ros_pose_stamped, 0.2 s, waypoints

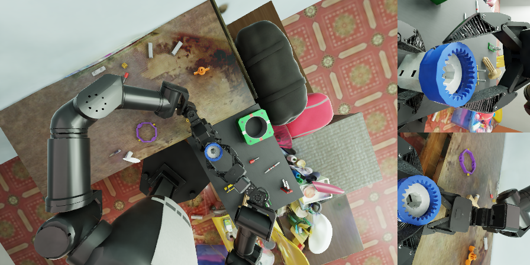R 338 21 101, 1 86 -52, 100 -2 -1, 78. L 340 12 25, -27 -83 -49, -95 31 -1, 57. Camera 416 173 819, -8 -7 -99, 66 -75 0
right_pose: {position: {x: 0.3377, y: 0.0213, z: 0.1011}, orientation: {x: -0.622, y: -0.609, z: -0.349, w: 0.347}}
right_gripper: {position: 0.0779}
left_pose: {position: {x: 0.3401, y: 0.0120, z: 0.0249}, orientation: {x: 0.505, y: -0.700, z: 0.299, w: 0.407}}
left_gripper: {position: 0.0567}

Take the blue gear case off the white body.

right_pose: {position: {x: 0.3397, y: 0.0224, z: 0.1205}, orientation: {x: -0.617, y: -0.609, z: -0.355, w: 0.349}}
right_gripper: {position: 0.0365}
left_pose: {position: {x: 0.3379, y: 0.0153, z: 0.0192}, orientation: {x: 0.513, y: -0.698, z: 0.294, w: 0.403}}
left_gripper: {position: 0.0151}
